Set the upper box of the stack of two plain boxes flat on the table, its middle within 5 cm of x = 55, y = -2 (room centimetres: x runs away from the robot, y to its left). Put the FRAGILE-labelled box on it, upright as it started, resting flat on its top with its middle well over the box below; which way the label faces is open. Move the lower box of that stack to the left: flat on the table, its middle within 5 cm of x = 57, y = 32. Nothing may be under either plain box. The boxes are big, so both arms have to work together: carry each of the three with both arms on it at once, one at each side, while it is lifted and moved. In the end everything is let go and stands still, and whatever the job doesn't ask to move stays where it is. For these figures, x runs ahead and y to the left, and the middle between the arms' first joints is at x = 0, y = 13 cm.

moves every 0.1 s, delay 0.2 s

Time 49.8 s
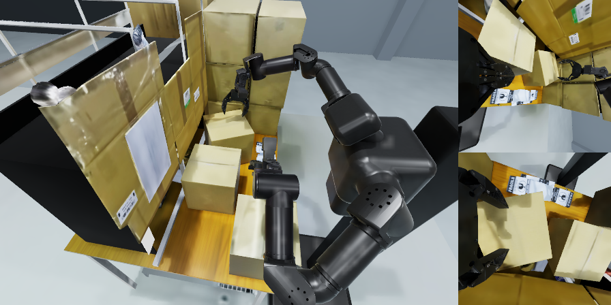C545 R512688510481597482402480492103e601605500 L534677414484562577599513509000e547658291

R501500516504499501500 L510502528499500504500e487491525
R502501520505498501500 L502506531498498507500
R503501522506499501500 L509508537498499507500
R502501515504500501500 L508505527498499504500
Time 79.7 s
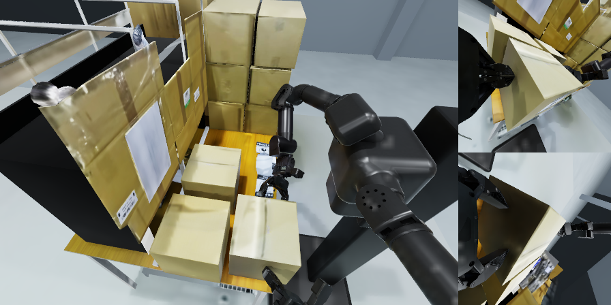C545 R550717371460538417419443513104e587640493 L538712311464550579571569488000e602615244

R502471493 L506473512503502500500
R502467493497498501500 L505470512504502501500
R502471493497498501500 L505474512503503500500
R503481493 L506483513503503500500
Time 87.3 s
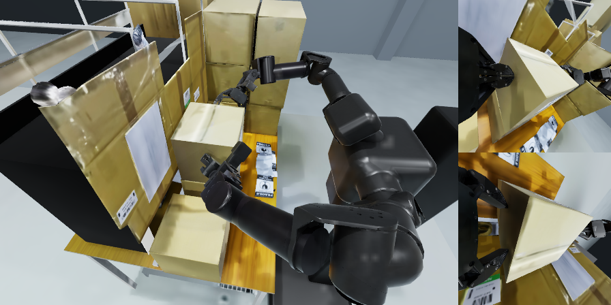C545 R496653455446564446419443514104e615614505 L483647392471544585571570489000e554585280

R501500505 L500500494
R501501506 L500500494
R501501506 L499500494
R501501506 L499500494
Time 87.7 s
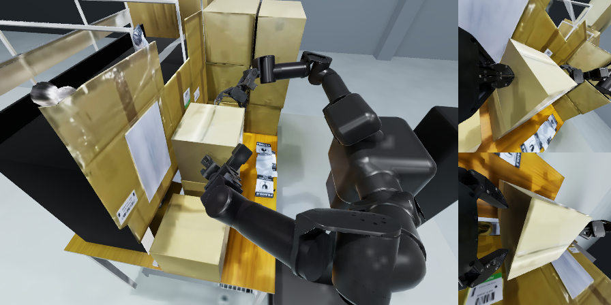C545 R496652457446564445419442513103e616615505 L484647390471544585571570488000e555586278

R501502504 L499500496
R501502502
hold
hold
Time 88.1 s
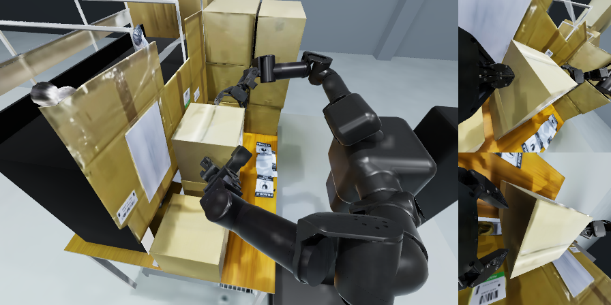C545 R496652458445564446419442514103e617615505 L483647388471544585571570488000e556586276

hold
R507500505 L505499492499500500540
R514498510 L510498485499500500540
R523497514 L517496478500499500540
R529496514 L522496474501499500540
R520496510 L516495482501500500540
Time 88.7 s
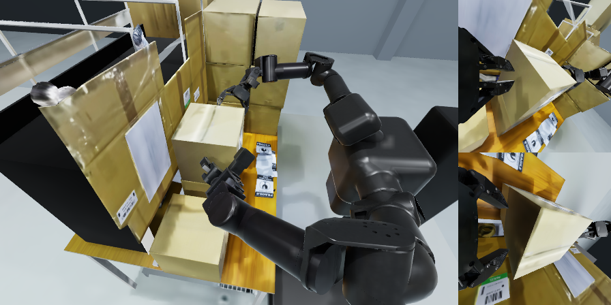C545 R502653462446564446419443513103e621617506 L487647383471545585571569488038e559586272

R520497505 L517496485501500500540
R524498503 L522499486500500501540
R524498505 L522499486501500500527
R513498503 L512496493501500500515e514512484
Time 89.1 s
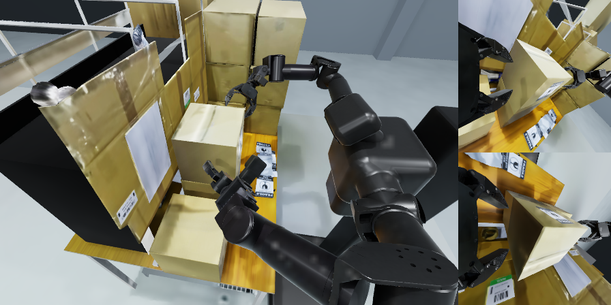C545 R512653465446564445419443513103e630621506 L495647376471545585571569488088e567588264

R511498501 L509497494500500500505e512512486
R512499500 L512498495
R512499502 L512498494
R510499502 L509499495
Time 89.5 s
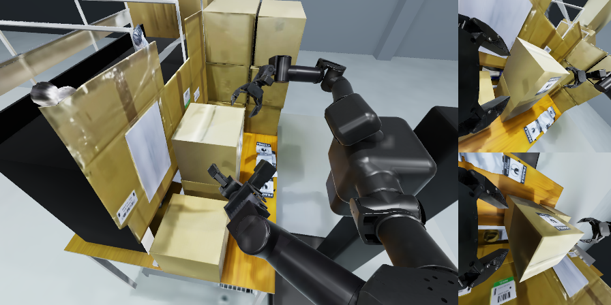C545 R518653467446564445419443513103e636625505 L500647372471545585571569487104e573592258

R508498501 L507498496
R504498499 L505499498
R503498499 L504499498
R504498500 L504500498
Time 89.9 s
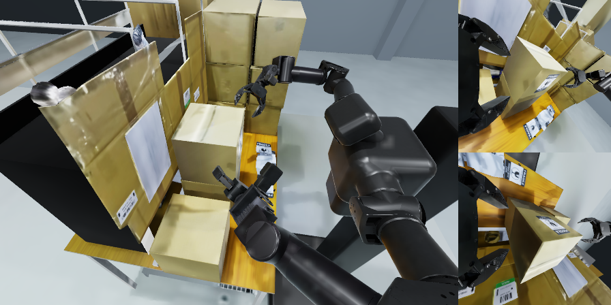C545 R521653467446564446419443514103e640627504 L503647371471544585571569488104e576595255

R505499500 L505500498
R506499500 L505500498
R506499500 L505500497
R503498500 L503499498
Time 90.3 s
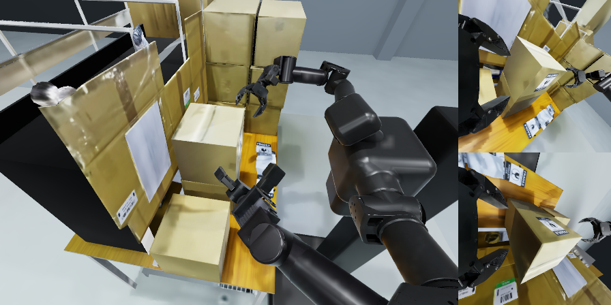C545 R523653468446564446419443514103e641627504 L505647370471544585571569488104e578596254

R501498499
R500498499
hold
hold
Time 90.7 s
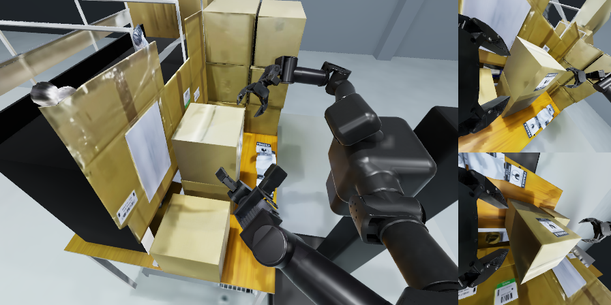C545 R524653468446564446419443514103e642628504 L505647369471544585571570488104e579596253

hold
hold
hold
hold
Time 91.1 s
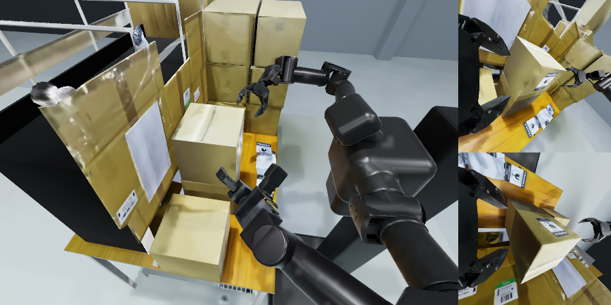C545 R524653468446564446419443514103e642628504 L505647369471544585571569488104e579596253

hold
hold
hold
hold
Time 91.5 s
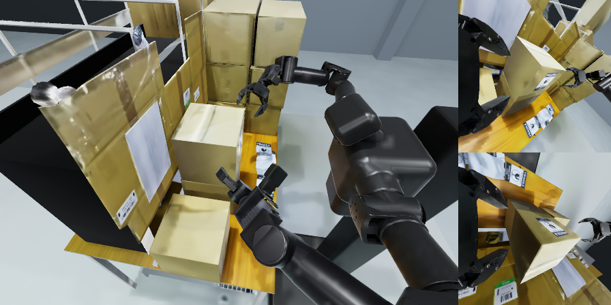C545 R524653468446564446419443514103e642628504 L505647369471544585571569488104e579596253

hold
hold
hold
hold
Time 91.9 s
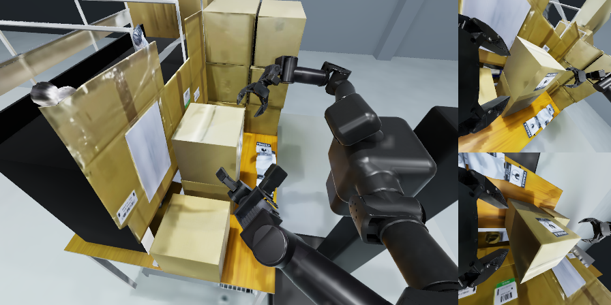C545 R524653468446564446419443514103e642628504 L505647369471544585571569488104e579596253

done
